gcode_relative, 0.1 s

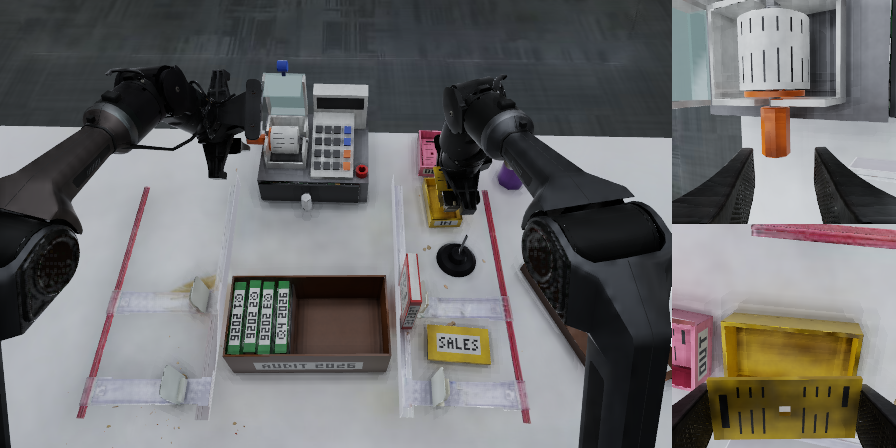R 485 -227 71, 19 2 -98, -98 -7 -19, 73. L 548 112 123, 47 -28 -84, -87 3 -50, 32. Camera 13 -38 692, 54 0 -84, 0 -100 0

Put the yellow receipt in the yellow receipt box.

T1 G91 G1 X0.0 Y0.0 Z0.0 A0.0 B0.1 C-0.2 S62.6
T2 G91 G1 X0.0 Y0.0 Z0.0 A0.0 B0.0 C0.0 S32.2
